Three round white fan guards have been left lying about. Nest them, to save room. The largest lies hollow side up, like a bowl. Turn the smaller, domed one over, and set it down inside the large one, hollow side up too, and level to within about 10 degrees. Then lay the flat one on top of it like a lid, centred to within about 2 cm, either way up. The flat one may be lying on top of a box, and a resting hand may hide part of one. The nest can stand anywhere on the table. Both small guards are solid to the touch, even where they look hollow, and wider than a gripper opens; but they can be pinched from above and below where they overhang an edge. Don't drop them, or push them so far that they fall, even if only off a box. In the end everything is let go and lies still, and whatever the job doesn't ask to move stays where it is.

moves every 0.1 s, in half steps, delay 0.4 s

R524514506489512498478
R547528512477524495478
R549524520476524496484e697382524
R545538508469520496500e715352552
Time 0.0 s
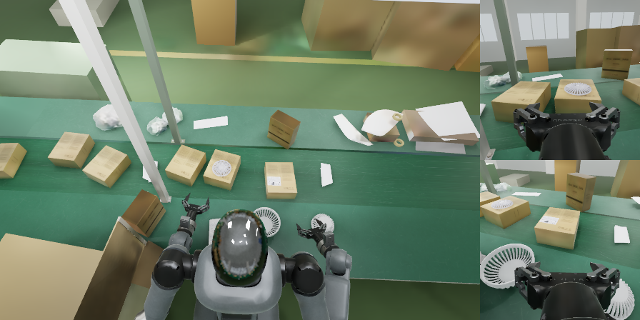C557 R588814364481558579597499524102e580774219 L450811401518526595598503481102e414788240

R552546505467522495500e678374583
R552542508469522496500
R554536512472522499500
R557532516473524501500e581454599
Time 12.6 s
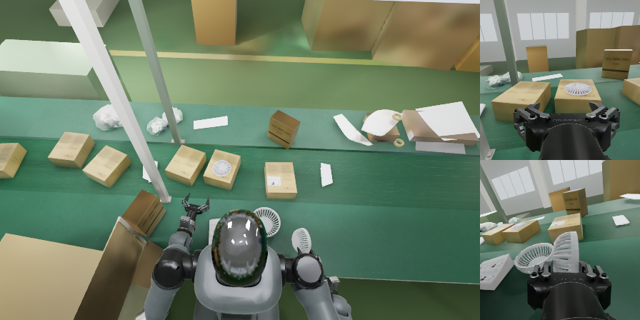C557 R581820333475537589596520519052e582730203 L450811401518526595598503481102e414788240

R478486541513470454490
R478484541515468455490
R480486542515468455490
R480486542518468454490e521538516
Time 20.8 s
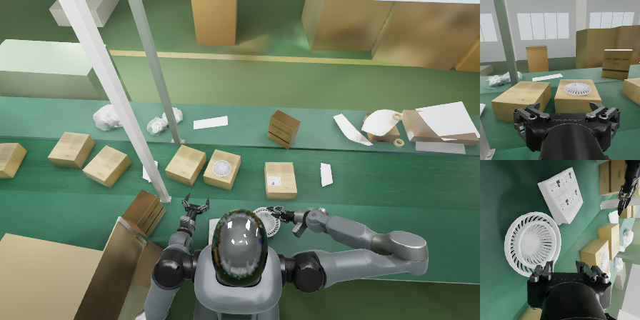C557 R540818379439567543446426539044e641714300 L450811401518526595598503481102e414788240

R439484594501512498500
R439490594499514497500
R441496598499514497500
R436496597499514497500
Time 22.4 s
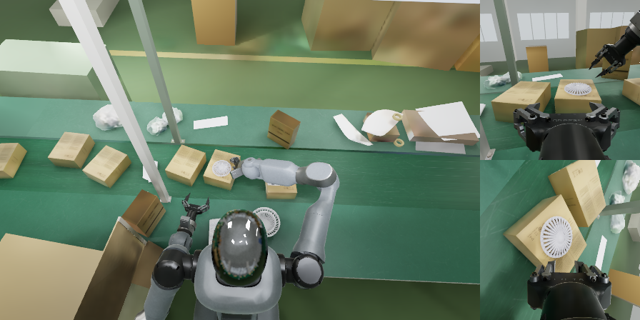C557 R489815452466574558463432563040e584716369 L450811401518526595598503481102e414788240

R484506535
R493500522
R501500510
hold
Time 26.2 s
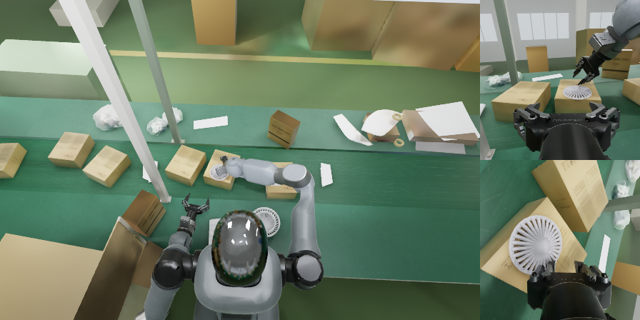C557 R476826460471574561468433567039e565727374 L450811401518526595598503481102e414788240

R487502472
R486502470
R486504470
R486504470
R493486478502500501500e500478500
R499468487e506466499
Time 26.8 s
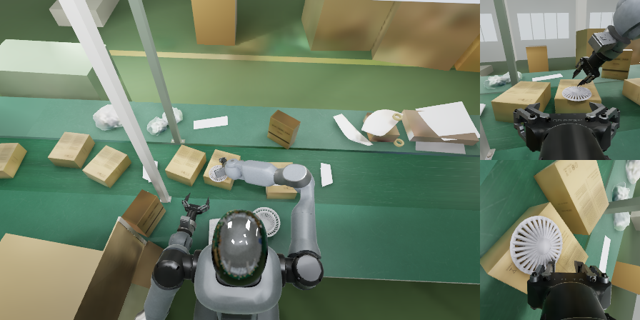C557 R474825457471574561468433567039e566726374 L450811401518526595598503481102e414788240

R509464465517500507500
R513462444532502514500
R510486401531498515500e509456497
R507486397533496515500
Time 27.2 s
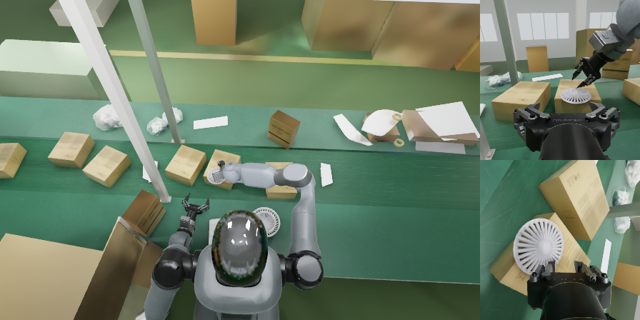C557 R472825451471574560468433567039e567725374 L450811401518526595598503481102e414788240

R515484404539498514500
R516496403537498512500e455510506
R513524425541496515500e465578506
R511552447540496516500
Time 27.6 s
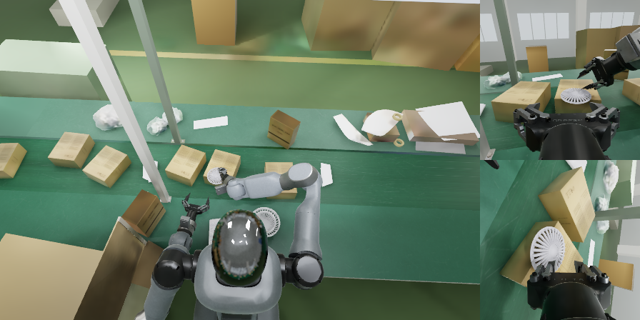C557 R473819438465558574478418553039e570721373 L450811401518526595598503481102e414788240

R516560475530502513500
R510546495521502509500
R505516508514500504500
R503500509506502502500
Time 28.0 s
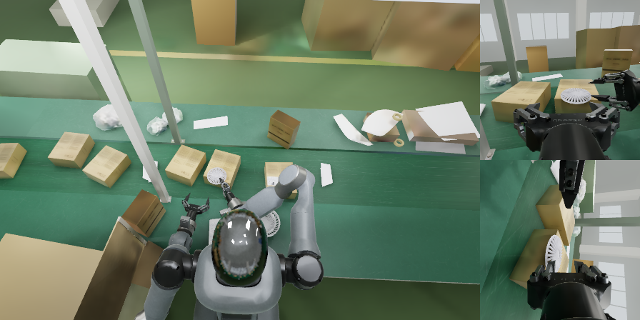C557 R476820421458529586488404526039e563727374 L450811401518526595598503481102e414788240

R498488511
R499488509
R501488510
R501488510
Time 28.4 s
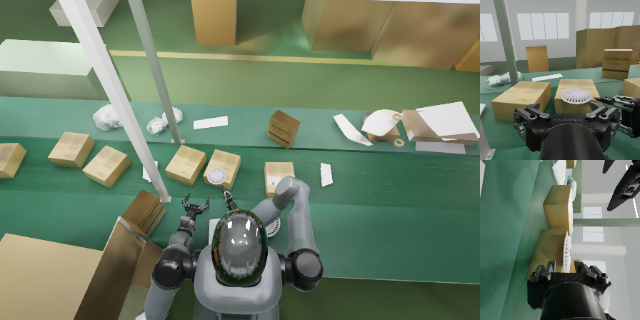C557 R478829418458518589493402516039e563744372 L450811401518526595598503481102e414788240

R500490507
R499492504
R501496503
hold
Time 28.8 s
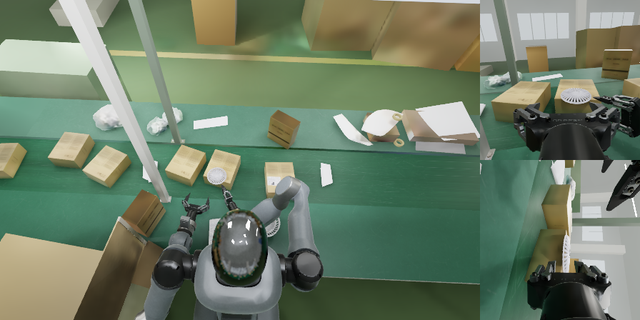C557 R477828418458517589493401515039e563745372 L450811401518526595598503481102e414788240

hold
hold
hold
R493502514
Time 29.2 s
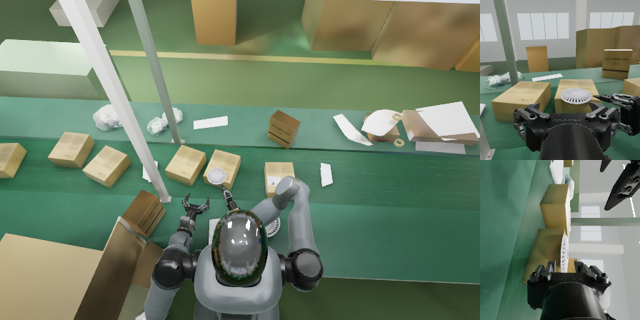C557 R477827419458516589494401514039e562745372 L450811401518526595598503481102e414788240

R485504526
R479502532
R479504532
R481504528
R486506525
R490506515
R491504511
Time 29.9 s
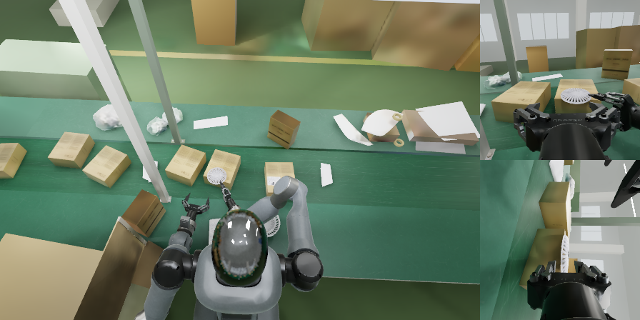C557 R475828424458516589493401514039e560744372 L450811401518526595598503481102e414788240

R493504503
R497504498
R498504496
R498504496
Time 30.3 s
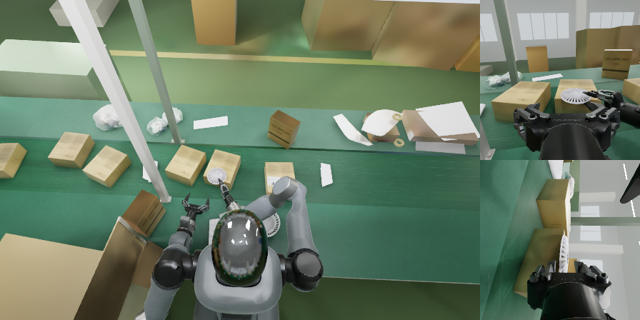C557 R472828429458515589493401514039e560745372 L450811401518526595598503481102e414788240

R498504496
R498502499
R498502499
hold
hold
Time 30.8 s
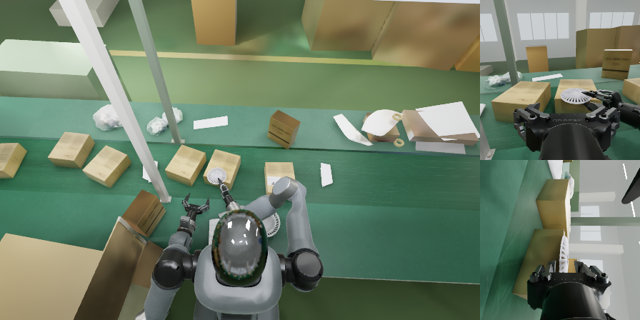C557 R472829429458515589494401514039e560746372 L450811401518526595598503481102e414788240

hold
R500500500500500500461
R500500500500500500461
R500500500500500500473
R503504499498500499487
R503504499498500499487
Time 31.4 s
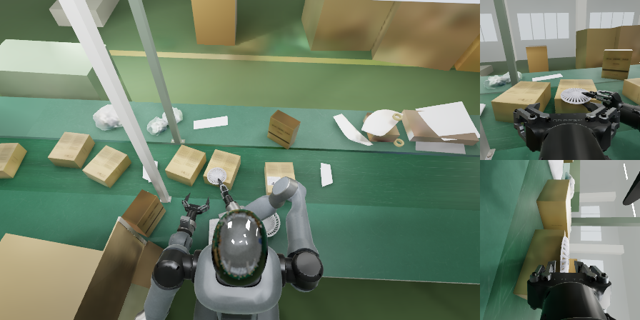C557 R472829429458516589494401514033e559746372 L450811401518526595598503481102e414788240

R503504499498500499487
R501504498
R501504498
R503504499
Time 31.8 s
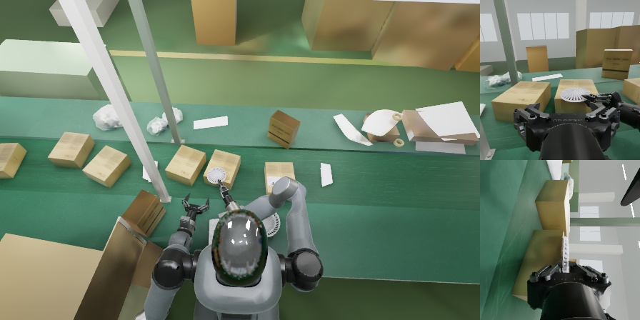C557 R471828429458515589494401514014e560746372 L450811401518526595598503481102e414788240

R501504498
R501504498
R501504498
R501504498
R501504498
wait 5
R507480493
R512456486500498500490
R532448469498492499490
R548448455498486499490e549424506
R566454443497482498490e559418501
R570454436497480498490
R578464432495480497490
